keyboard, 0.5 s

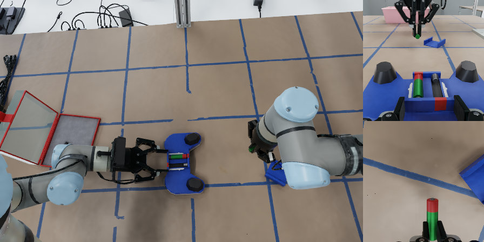R 184 756 246, -6 100 4, 31 5 -95, 13. L -94 773 214, 95 31 3, 4 0 -100, 62. Camera 823, -5 91 42, 100 6 0

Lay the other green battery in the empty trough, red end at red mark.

R> a63 r23 s6 i5 q33 j2 x13 L> x40
